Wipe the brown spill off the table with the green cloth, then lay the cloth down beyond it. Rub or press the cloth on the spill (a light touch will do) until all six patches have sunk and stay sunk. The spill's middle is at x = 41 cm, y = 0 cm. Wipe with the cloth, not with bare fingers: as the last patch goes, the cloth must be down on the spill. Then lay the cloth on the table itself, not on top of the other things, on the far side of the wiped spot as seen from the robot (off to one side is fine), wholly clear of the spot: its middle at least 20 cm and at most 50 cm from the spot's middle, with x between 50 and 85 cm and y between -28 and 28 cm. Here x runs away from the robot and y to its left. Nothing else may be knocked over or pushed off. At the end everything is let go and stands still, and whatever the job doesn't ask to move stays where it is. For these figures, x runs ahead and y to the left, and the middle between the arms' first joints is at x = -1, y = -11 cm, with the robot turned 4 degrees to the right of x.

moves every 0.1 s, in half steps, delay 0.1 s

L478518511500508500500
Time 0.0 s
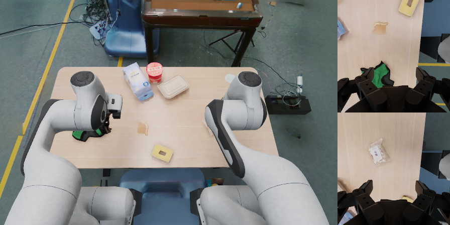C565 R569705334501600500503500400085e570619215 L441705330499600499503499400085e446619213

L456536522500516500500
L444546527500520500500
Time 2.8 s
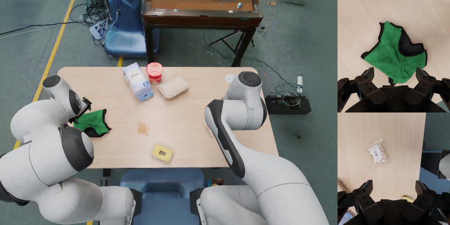C565 R569705334501600500503500400085e570619215 L391745355499600500442500419085e435615269

L484520509
L488516508
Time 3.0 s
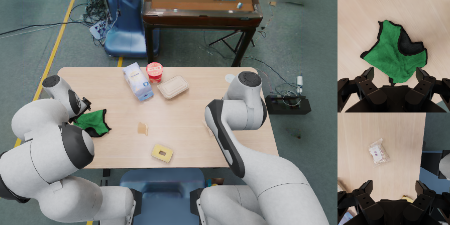C565 R569705334501600500503500400085e570619215 L390746355499600500441499419085e435615270

L491514505
L491512505
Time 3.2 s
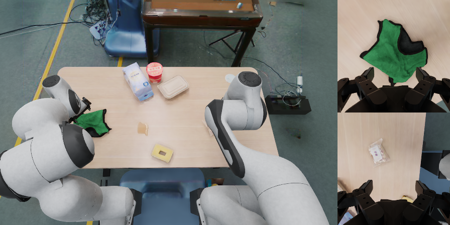C565 R569705334501600500503500400085e570619215 L390746356499600500441499420085e435616270

L493512504
L493512504
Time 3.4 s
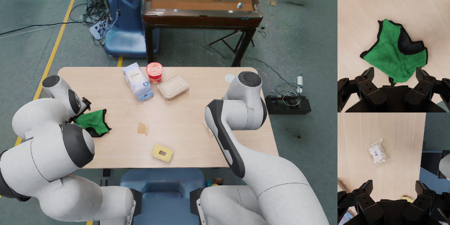C565 R569705334501600500503500400085e570619215 L390747356500600500441500420085e435616271

L493510504
L497506503
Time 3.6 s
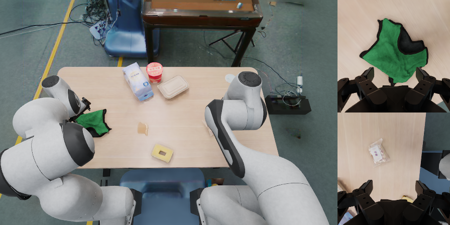C565 R569705334501600500503500400085e570619215 L389748356500600500441500420085e435616272

hold
hold
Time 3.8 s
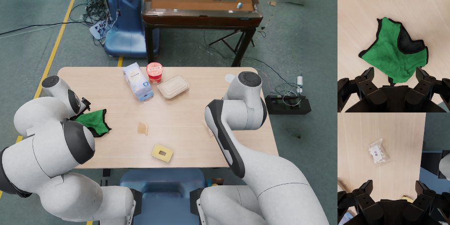C565 R569705334501600500503500400085e570619215 L389748356500600499441499420085e435616273

L503496500
L503496500
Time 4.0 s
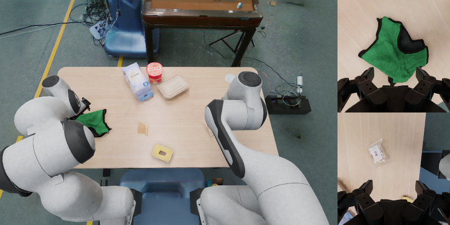C565 R569705334501600500503500400085e570619215 L389748356500600500441499419085e435616273

L504498499
L504498499
L504498499
L503498497
L503498497
L503498497
L503526500502500499460
L501552504502500499460
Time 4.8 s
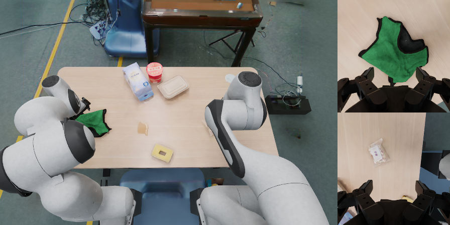C565 R569705334501600500503500400085e570619215 L389748357500600500441500419083e435617273

L498582504500500500460
L494606505498500501466
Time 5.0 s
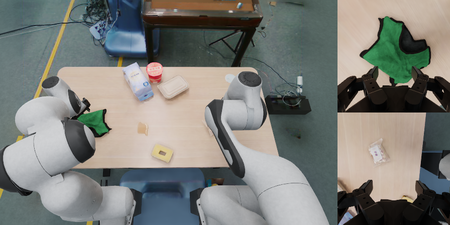C565 R569705334501600500503500400085e570619215 L390753357501600502441502419047e435618277

L491608502497500503480
L490600503495500504492
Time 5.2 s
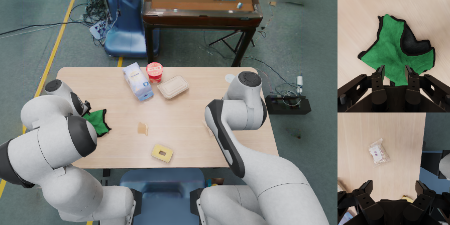C565 R569705334501600500503500400085e570619215 L390760357501600501441501419034e434620282

L491580502
L491560505
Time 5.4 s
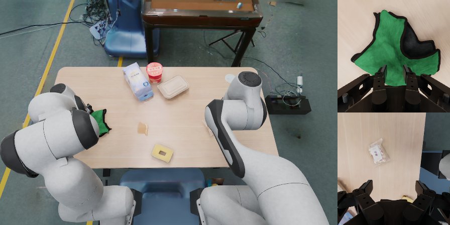C565 R569705334501600500503500400085e570619215 L390765356500600500441500419033e434622286

L492544509
L491536508
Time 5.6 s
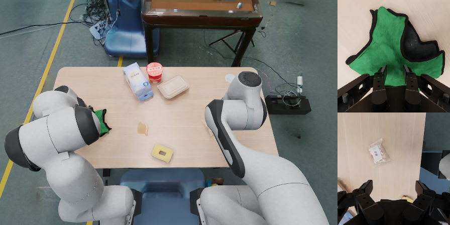C565 R569705334501600500503500400085e570619215 L389768357500600500441500419033e433623288

L491532505500500500466
L493530504498500501466
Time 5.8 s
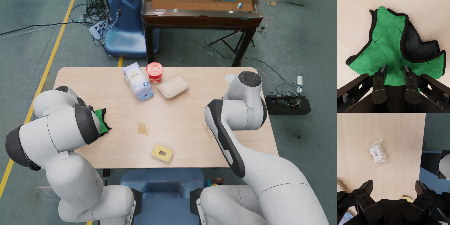C565 R569705334501600500503500400085e570619215 L389768358500600501441501419024e433623288

L491530502497500500468
L495532497496500501483
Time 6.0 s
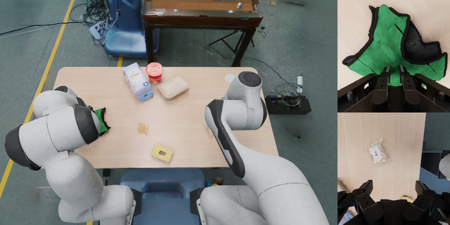C565 R569705334501600500503500400085e570619215 L389768358500600502441502419010e433624288

L495534494496500501490
L495532494496500501490
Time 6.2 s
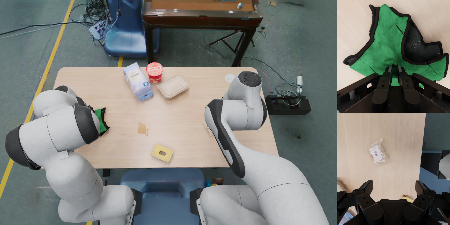C565 R569705334501600500503500400085e570619215 L389768358500600502441502419010e433624288

L495530494496500501490
L495528494
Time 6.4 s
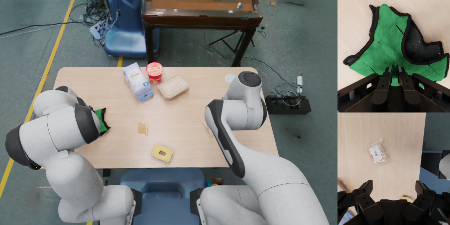C565 R569705334501600500503500400085e570619215 L389768358500600502441502419010e433624289

L495528494
L495528494
L495528494
L495504494
L495482494
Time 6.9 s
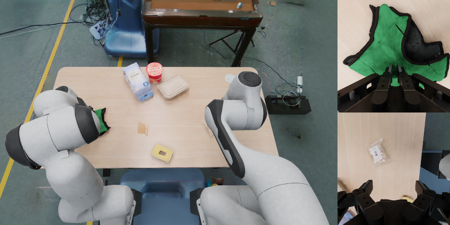C565 R569705334501600500503500400085e570619215 L389768358500600502441502419010e433624289

L495460494
L495438494
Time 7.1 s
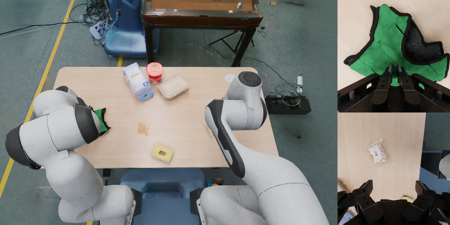C565 R569705334501600500503500400085e570619215 L389767359501600502441502419010e433624288

L495442491
L498450491
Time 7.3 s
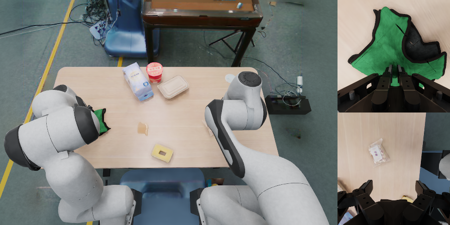C565 R569705334501600500503500400085e570619215 L388765359501600501440501420010e433623287

L502462490
L505472490
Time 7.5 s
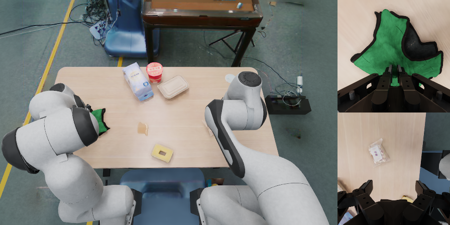C565 R569705334501600500503500400085e570619215 L388763359501600502440502420010e433622286

L505478490
L505480490
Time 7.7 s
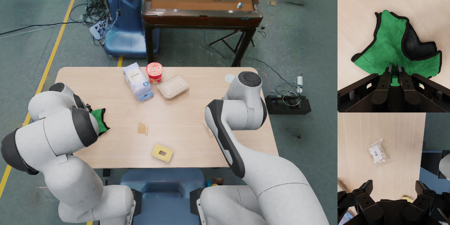C565 R569705334501600500503500400085e570619215 L388762358500600500440500420010e433622285

L505484493
L505490493
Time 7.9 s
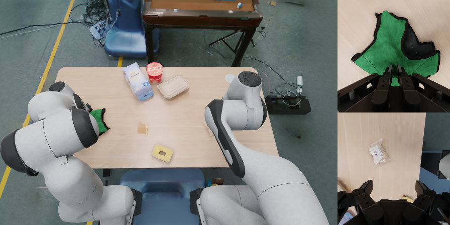C565 R569705334501600500503500400085e570619215 L388761358500600500441500419010e434621284

L503496495
L502500496
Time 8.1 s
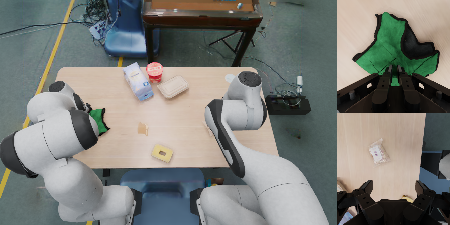C565 R569705334501600500503500400085e570619215 L388760358500600500441500419010e434621283

hold
hold
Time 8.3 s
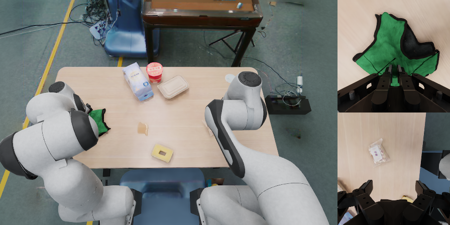C565 R569705334501600500503500400085e570619215 L389760357500600500441500419010e434620282

L497502503
L497502503
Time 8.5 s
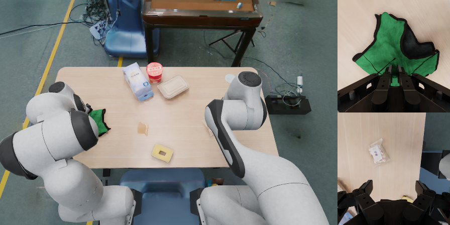C565 R569705334501600500503500400085e570619215 L389760357500600500441500419010e434620282

L497502503
L497502503
L497502503
L497502503
L497502503
L527502504500496500490
L556502505500492500490
L569502504500490500490
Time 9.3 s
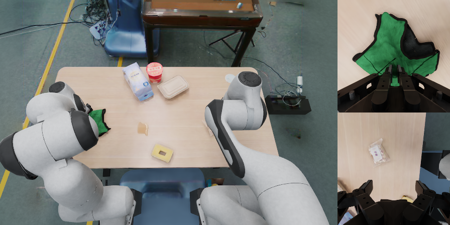C565 R569705334501600500503500400085e570619215 L390760357500600500443500418010e434620283

L589500503500490500490
L598496501502490499490
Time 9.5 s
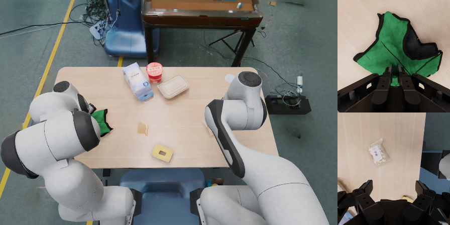C565 R569705334501600500503500400085e570619215 L396761358499600499445499417010e436620283

L604494498503488500490
L607492499504488499490
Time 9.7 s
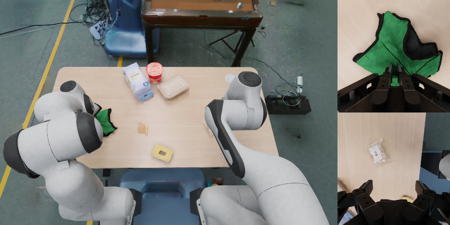C565 R569705334501600500503500400085e570619215 L403762359499600498447498415010e438620282

L607492496504488499490
L607492496503488497490
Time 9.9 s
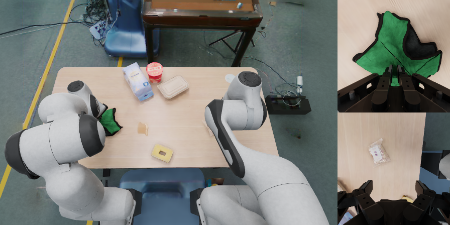C565 R569705334501600500503500400085e570619215 L413761359499600499451499413010e440619280

L604492496502488499490
L602492497502488499490
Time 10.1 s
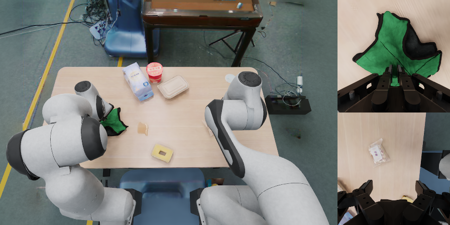C565 R569705334501600500503500400085e570619215 L418761359500600499453499412010e441618279

L602492497503488500490
L602494497504488499490
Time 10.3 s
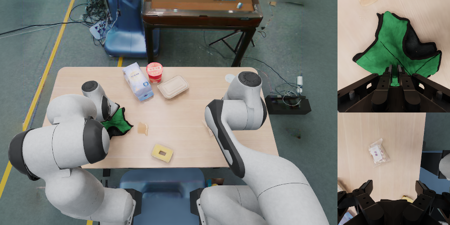C565 R569705334501600500503500400085e570619215 L426761359499600499455498410010e443618279

L602494497504488499490
L601494495502488499490
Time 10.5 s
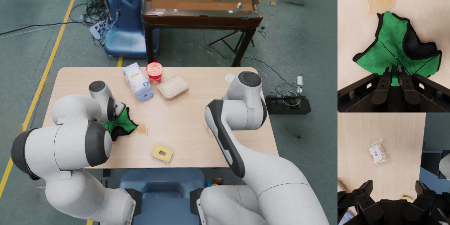C565 R569705334501600500503500400085e570619215 L435761360499600499459499409010e445618278

L601500495502486499490
L600506494502486499490
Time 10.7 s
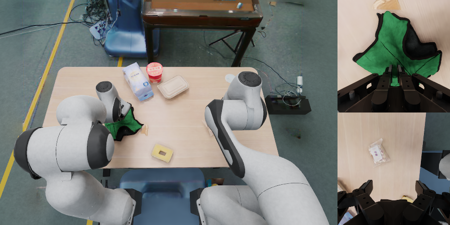C565 R569705334501600500503500400085e570619215 L441761360499600499461499408010e446618278

L589508493502488499490
L584522491502486499490
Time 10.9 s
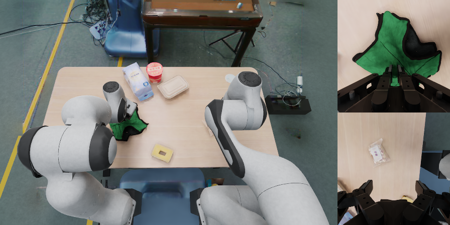C565 R569705334501600500503500400085e570619215 L449762359500600499465499406010e448618278

L580536492502484499490
L560536493502488499490
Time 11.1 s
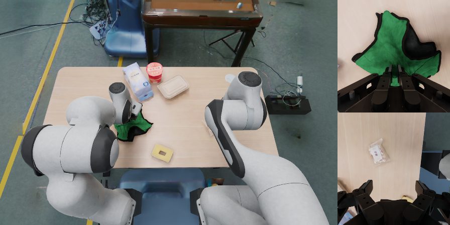C565 R569705334501600500503500400085e570619215 L456763358500600500469500405010e450618278

L561548495500486500490
L566556497500484500490
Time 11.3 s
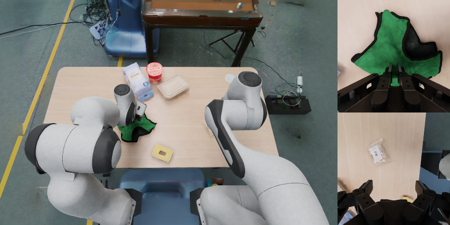C565 R569705334501600500503500400085e570619215 L459764358500600500470500405010e451618279

L574554497500482500490
L582550498499480498490
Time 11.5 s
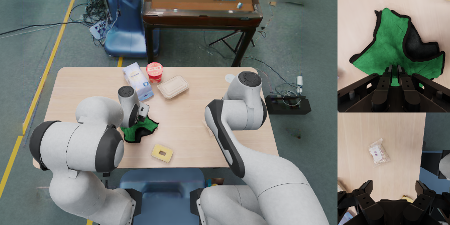C565 R569705334501600500503500400085e570619215 L463767357499600501475501403010e453619280

L582540488499486498490
L580536479497490500490
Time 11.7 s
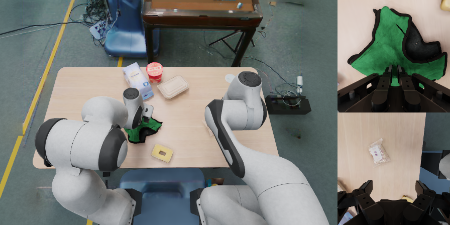C565 R569705334501600500503500400085e570619215 L469768357500600502478501402010e454619281

L564532461496494498490
L550532444
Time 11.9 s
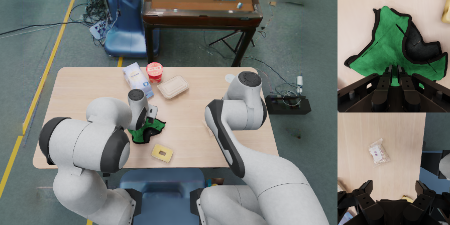C565 R569705334501600500503500400085e570619215 L474768355500600502480502402010e456620281

L520530431
L497528419
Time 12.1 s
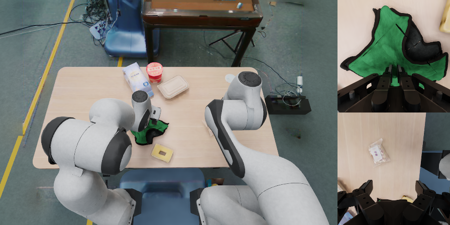C565 R569705334501600500503500400085e570619215 L477769353500600502480502402010e457619280

L468526417
L447524416493498501490
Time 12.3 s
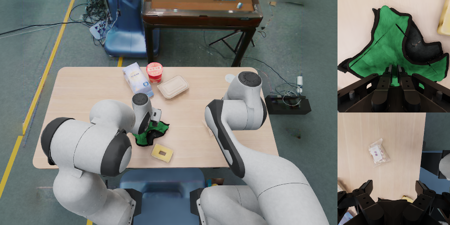C565 R569705334501600500503500400085e570619215 L476769350501600504480504402010e456619278

L430524439493498501490
L416524463491500502490
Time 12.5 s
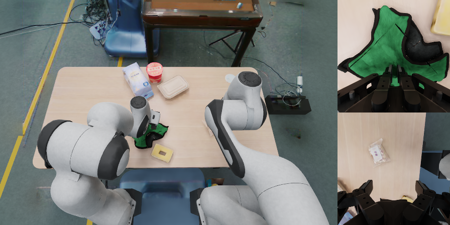C565 R569705334501600500503500400085e570619215 L473769347501600503481503402010e455618276

L420524495491502502490
L429524521493502501490
